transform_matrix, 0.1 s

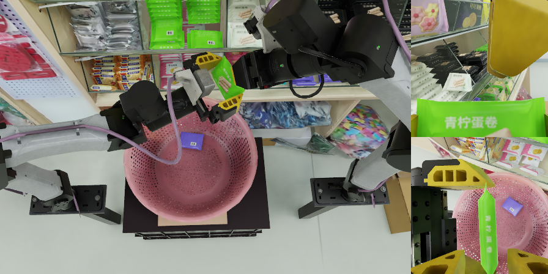R 169 -78 398, 30 58 -75, 44 -79 -43, 30. L 178 -48 358, 42 -90 9, -90 -43 -13, 83. Camera -173 -3 979, 34 1 -94, -3 -100 -2
right matrix: 0.845 0.442 0.301 0.169 0.204 -0.786 0.584 -0.078 0.495 -0.432 -0.754 0.398; gripper: 0.030
left matrix: -0.153 -0.895 0.418 0.178 0.025 -0.427 -0.904 -0.048 0.988 -0.128 0.088 0.358; gripper: 0.083

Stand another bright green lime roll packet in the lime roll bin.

right matrix: 0.837 0.455 0.303 0.182 0.216 -0.784 0.581 -0.057 0.502 -0.421 -0.755 0.377; gripper: 0.031
left matrix: -0.148 -0.895 0.421 0.178 0.016 -0.428 -0.904 -0.049 0.989 -0.127 0.078 0.354; gripper: 0.080
